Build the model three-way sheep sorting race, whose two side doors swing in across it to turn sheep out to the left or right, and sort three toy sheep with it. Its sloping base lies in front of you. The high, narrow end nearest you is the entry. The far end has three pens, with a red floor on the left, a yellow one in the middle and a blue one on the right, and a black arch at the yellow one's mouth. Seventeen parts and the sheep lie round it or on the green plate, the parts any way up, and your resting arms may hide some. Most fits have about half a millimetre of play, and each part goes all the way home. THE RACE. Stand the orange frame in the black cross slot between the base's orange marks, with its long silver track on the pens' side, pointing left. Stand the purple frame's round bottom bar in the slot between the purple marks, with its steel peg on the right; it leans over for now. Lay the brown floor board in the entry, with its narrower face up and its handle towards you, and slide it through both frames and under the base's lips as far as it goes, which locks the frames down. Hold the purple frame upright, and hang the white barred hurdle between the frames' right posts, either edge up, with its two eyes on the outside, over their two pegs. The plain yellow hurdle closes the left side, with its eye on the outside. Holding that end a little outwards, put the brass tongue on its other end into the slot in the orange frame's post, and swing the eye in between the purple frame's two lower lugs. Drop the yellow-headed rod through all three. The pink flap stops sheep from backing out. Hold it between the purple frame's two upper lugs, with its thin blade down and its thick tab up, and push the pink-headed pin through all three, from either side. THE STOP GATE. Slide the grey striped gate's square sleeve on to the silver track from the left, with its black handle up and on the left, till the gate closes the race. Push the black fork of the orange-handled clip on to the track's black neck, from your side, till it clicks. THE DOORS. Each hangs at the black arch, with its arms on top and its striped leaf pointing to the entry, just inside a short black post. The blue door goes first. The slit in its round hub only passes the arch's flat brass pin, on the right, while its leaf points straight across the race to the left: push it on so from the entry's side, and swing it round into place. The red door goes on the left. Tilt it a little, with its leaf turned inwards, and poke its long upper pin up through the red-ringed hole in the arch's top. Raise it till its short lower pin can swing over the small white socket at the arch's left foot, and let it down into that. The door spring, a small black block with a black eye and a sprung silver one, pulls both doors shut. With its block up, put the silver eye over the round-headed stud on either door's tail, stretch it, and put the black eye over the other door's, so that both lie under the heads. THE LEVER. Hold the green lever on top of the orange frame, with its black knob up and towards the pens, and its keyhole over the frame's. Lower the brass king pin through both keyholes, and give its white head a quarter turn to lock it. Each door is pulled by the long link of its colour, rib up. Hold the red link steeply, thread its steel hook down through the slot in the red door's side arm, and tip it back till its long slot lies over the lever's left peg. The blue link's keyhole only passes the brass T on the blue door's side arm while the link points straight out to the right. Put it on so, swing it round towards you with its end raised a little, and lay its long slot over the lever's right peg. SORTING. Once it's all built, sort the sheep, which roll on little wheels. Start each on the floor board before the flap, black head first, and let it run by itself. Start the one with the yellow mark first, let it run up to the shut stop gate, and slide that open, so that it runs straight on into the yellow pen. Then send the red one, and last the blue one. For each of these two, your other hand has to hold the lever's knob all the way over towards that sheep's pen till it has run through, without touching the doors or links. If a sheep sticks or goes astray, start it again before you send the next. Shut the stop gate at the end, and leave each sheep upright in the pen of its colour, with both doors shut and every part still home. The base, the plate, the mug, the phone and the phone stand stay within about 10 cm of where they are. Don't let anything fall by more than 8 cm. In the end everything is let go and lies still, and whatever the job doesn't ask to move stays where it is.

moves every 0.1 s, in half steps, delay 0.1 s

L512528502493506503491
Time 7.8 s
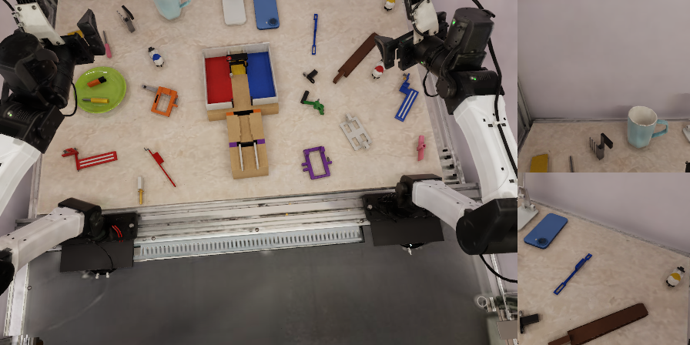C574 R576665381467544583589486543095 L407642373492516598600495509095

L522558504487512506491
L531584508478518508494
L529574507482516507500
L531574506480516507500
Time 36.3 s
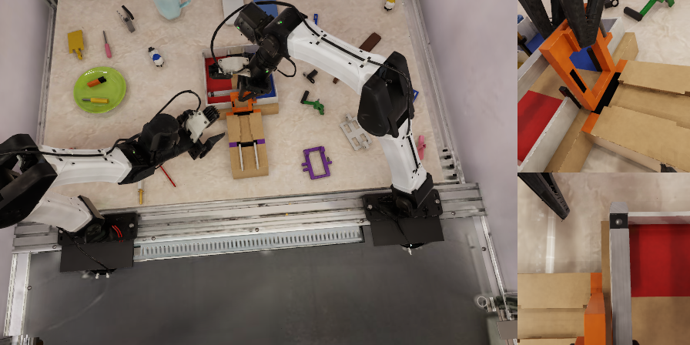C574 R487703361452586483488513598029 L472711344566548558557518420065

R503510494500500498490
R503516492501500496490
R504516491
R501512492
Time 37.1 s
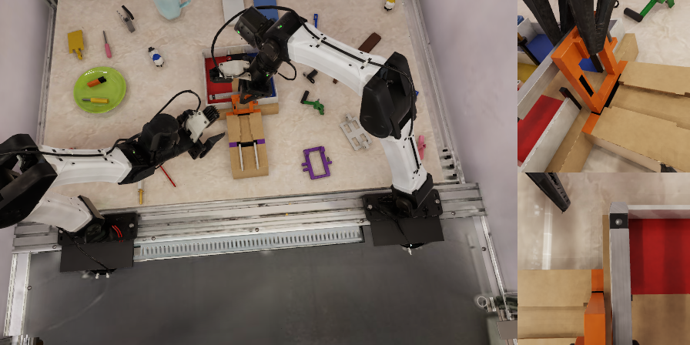C574 R488705360454587484488511599029 L472711344566548558557519420065

hold
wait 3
R500502500
R500504500
R500504500
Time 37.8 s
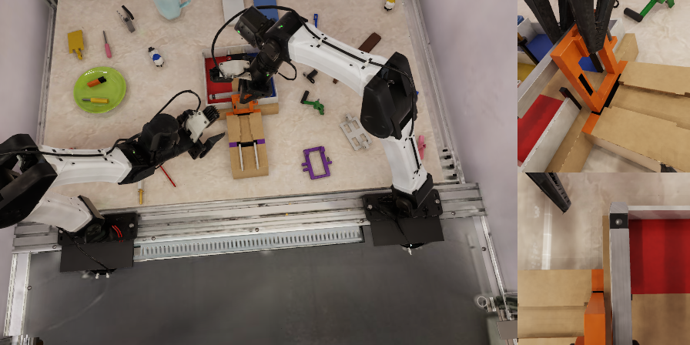C574 R488705360453587484488511599029 L472711344566548558557519420065

R498506500
R498504500
R498506500
R500506500
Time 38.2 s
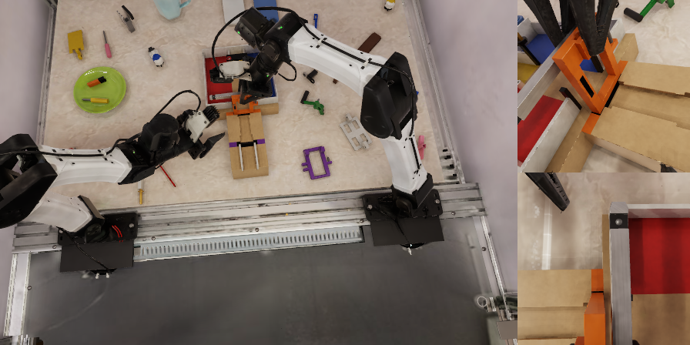C574 R488706360453587484488512599029 L472711344566548558557519420065

R500506498
R500506498
R500506500
R500506500
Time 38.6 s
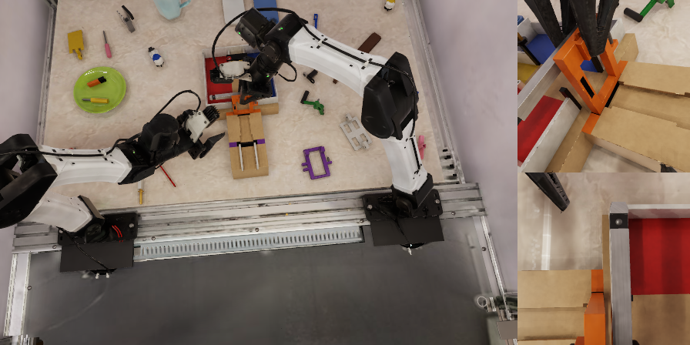C574 R488706360453587485488511599029 L472711344566548558557519420065

R500506500
R500504500
R500506500
R500504500
R500504500
R500504500
R500504500
R500504500
R500504500
R500504500
R500506500
R500508500
R500510500
R500510500
R498512500
R498512500
R498514500
R498516500
R498520500
R498522500
R498522498
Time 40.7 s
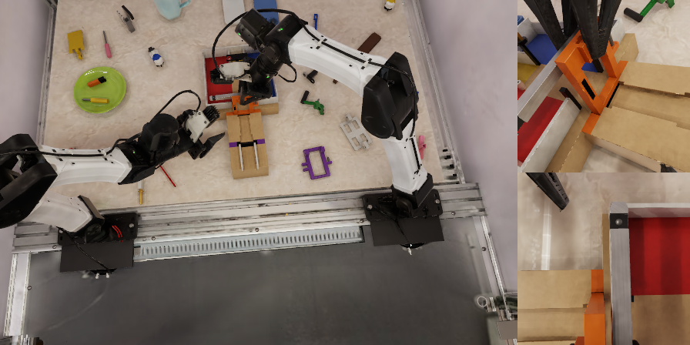C574 R488707360453587485488511599029 L472711344566548558557519420065

R498522498
R500518498
R500514498
R500510500
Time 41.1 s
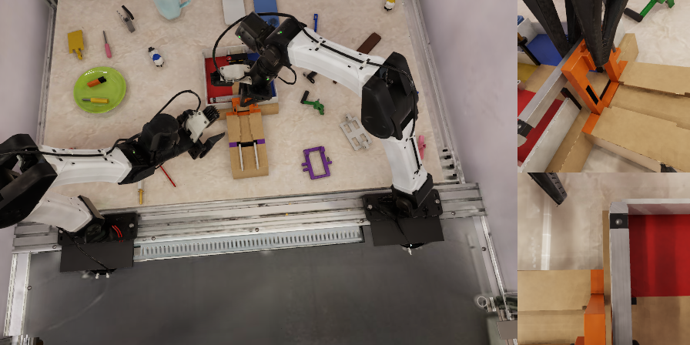C574 R488708360453587484488511599029 L472711344566548558557519420065

R500508500
R500508500
R500508500
R500506500
R500506500
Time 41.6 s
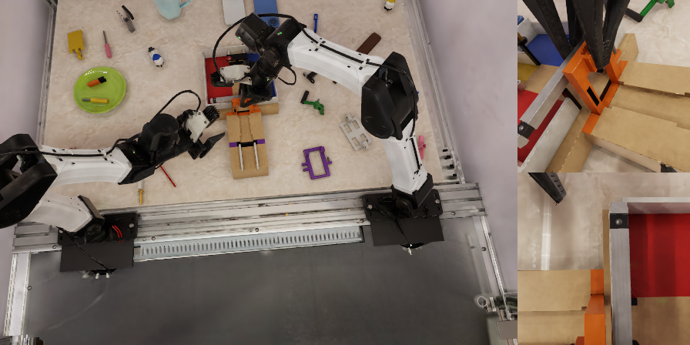C574 R488709360453587484488511599029 L472711344566548558557519420065

R500504500
R500504500
R500504500
R500504500
R500504500
R500504500
R500504500
R500504500
R500504500
R500502500
R502500500
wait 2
R500500500500500500514
R502500500500500500512
R502500500500500500510
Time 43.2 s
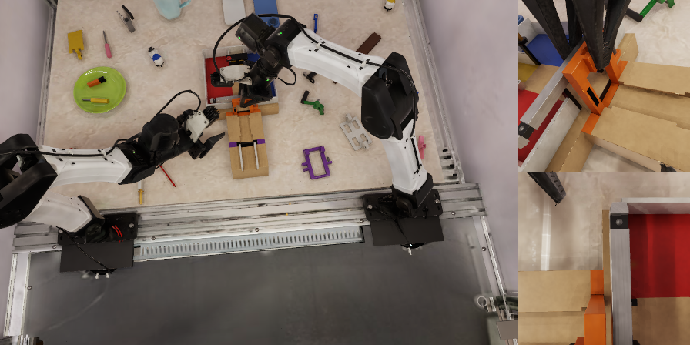C574 R488709360453587484488511599035 L472711344566548558557519420065

R502494500
R500492502
R500492500
R519474506497506495500
R537454509496514491500
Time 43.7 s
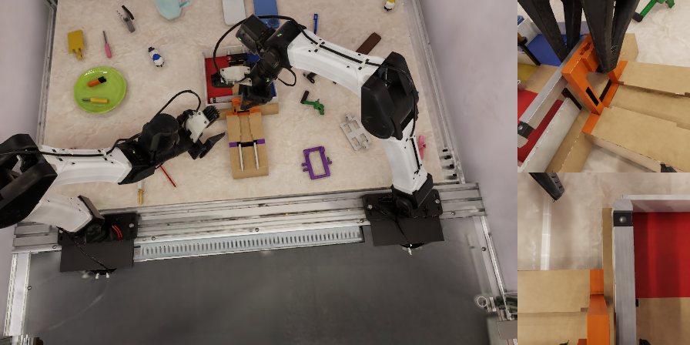C574 R488710359453587484488512599040 L472711344566548558557519420065

R545436486493526484500
R547418464491536480500
R547412442492546478540
R549414422492552476540
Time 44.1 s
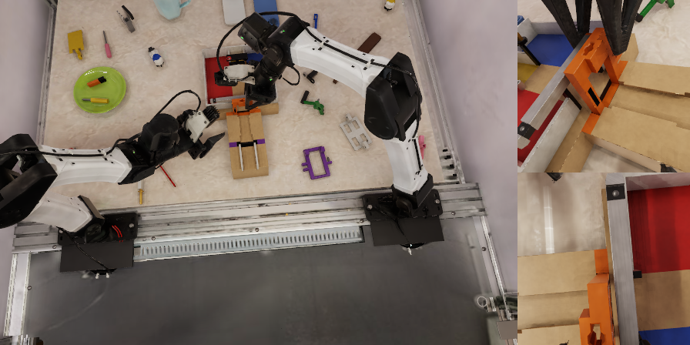C574 R492706358458590486498514599046 L472711344566548558557519420065

R551436402489554473533
R556458405489558472507
R562474420491562470500
R566476429495566473500
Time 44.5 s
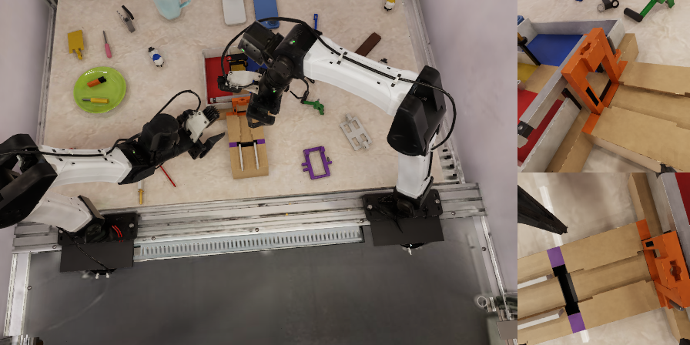C574 R498696343467594492523516596085 L472711344566548558557519420065

R569476433500566476500
R571478436504568478500
R574484440505568483500
R575490447509570485500
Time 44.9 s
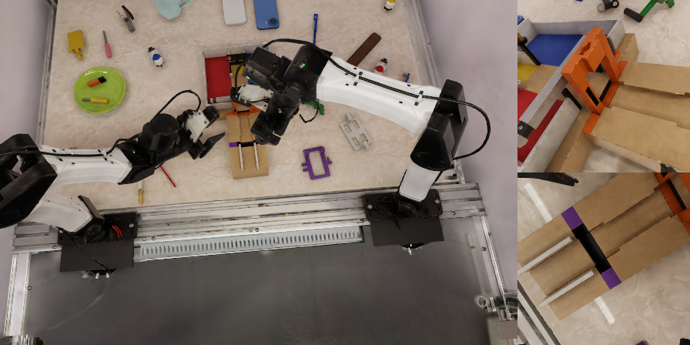C574 R506693331475597500549513586085 L472711344566548558557519420065

R578502453510570488500
R577506459512570490500
R578514465515570495500
R576518471519570497500
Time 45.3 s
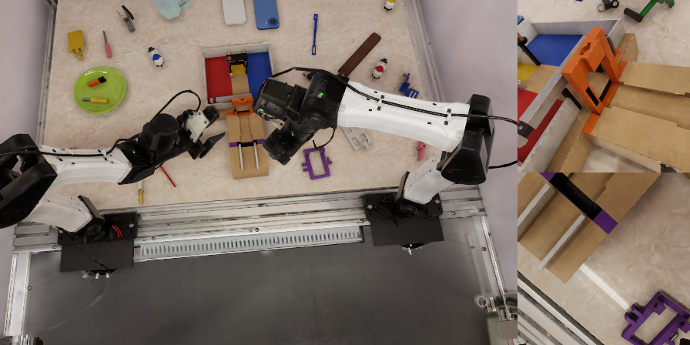C574 R515694323482598507568507573085 L472711344566548558557519420065

R576524475520566502500
R573526479522560504500
R550518493517546505500
R545518500519544508500
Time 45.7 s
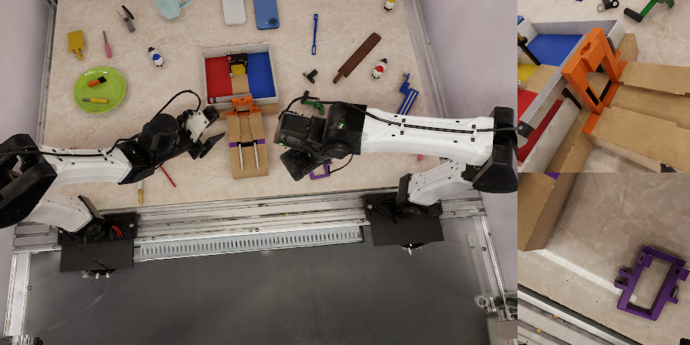C574 R527699316488598517584501554085 L472711344566548558557519420065

R540516505521544510500
R546522502521542510500
R533510506517532509500
R524506511515528509500
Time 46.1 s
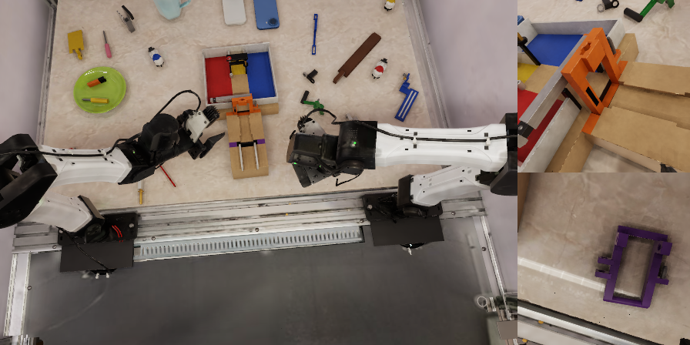C574 R534703313489596524592500540085 L472711344566548558557519420065

R520506514515524507500
R525512509513522505500
R525512507513520505500
R523508508513518505500
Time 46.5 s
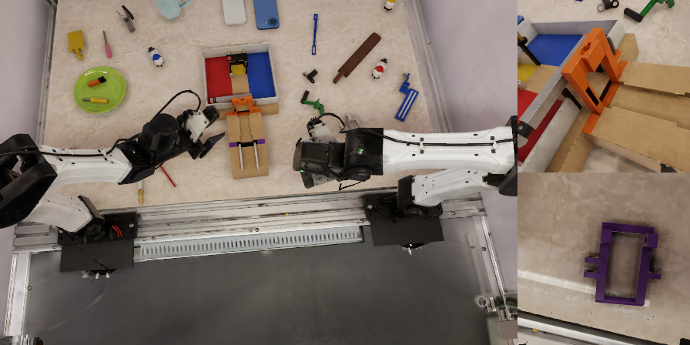C574 R537704313489595528595502532085 L472711344566548558557519420065

R521506510513516505500
R521506510511516504500
R521506510511516504500
R516504511512512502500
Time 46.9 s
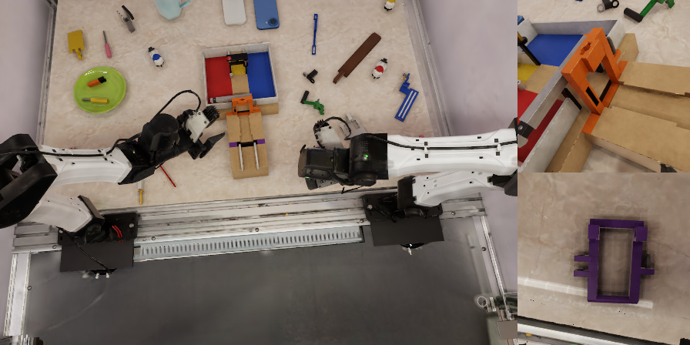C574 R539706312489594531596503526085 L472711344566548558557519420065

R512500512510510502500
R508498514510508500500
R508498514508506499500
R508498512508506499500
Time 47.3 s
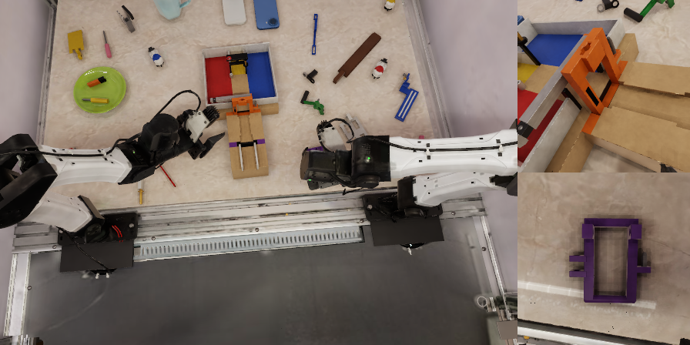C574 R540706312489594532597503524085 L472711344566548558557519420065

R508498512508504499500
R508500510508504499500
R507500507506502499500
R503500505
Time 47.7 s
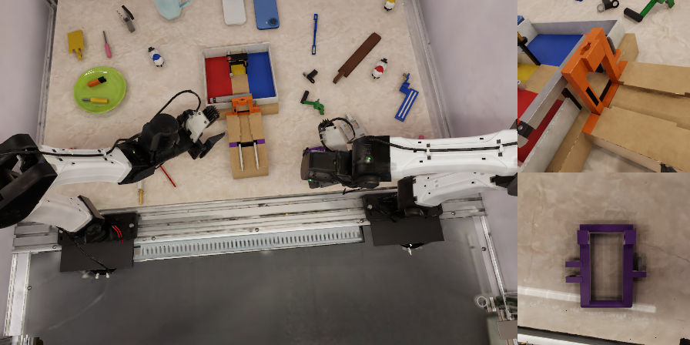C574 R541706313489593535597503523085 L472711344566548558557519420065

hold
hold
hold
hold
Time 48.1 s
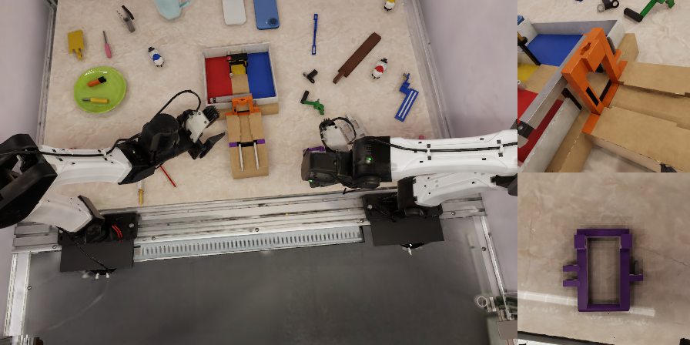C574 R541706314490593536597502522085 L472711344566548558557519420065

R486518520500498502500
R470534539499496504500
R468538543499494504500
R473546548498494502500
R478548545498494502500
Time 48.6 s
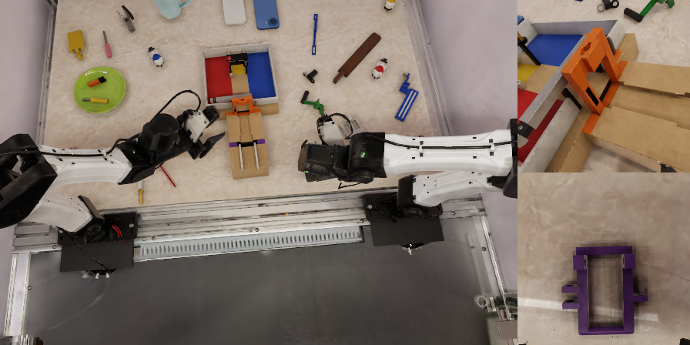C574 R539711320489592538598503521085 L472711344566548558557519420065

R482550543496494501500
R481552539496494501500
R478548531496492501500
R477544524495492503500
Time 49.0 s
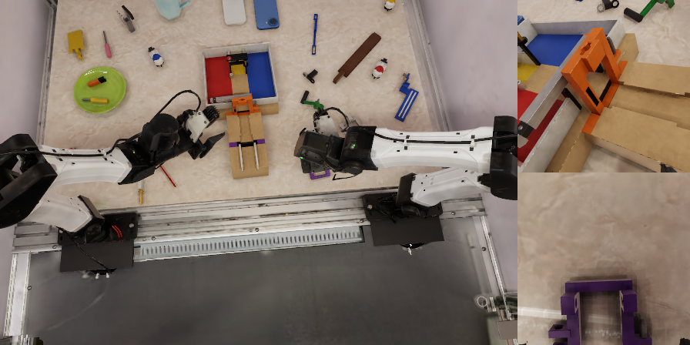C574 R539717326491592539598502519085 L472711344566548558557519420065

R481530515495492503500
R484528511495492503500
R484526507493494503500
R489526504494494501500
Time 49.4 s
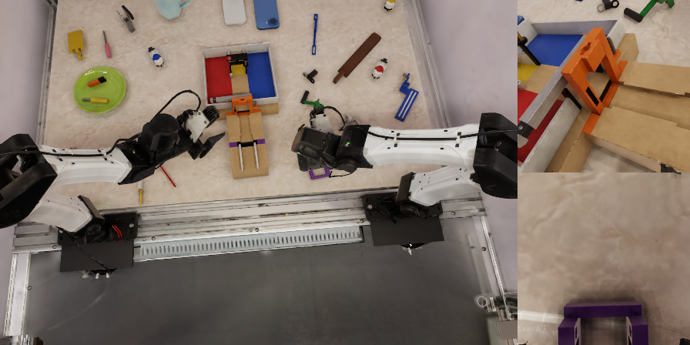C574 R537721329489591539598503521085 L472711344566548558557519420065

R491528502494496499500
R493526503494496501500
R493524503494496501500
R497526504492496499500
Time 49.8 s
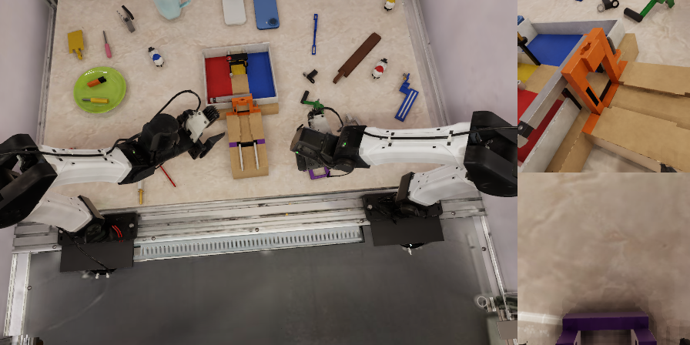C574 R537724330490591539598502521085 L472711344566548558557519420065

R498526502492496499500
R498522502492496499500
R498518498492496499500
R494512497494496499500
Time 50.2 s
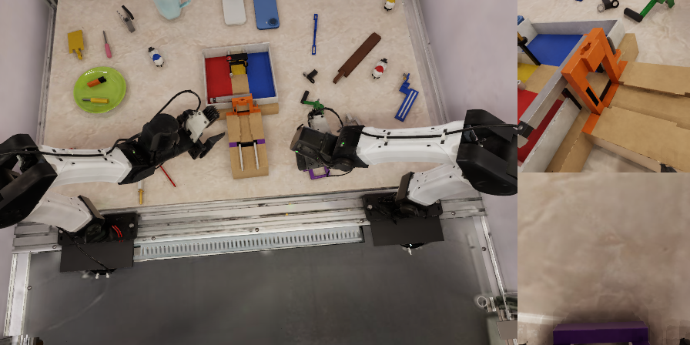C574 R537726330490592539598502520085 L472711344566548558557519420065

R494510497494496501500
R494510497494496499500
R496510497494496499500
R496510497494496499500
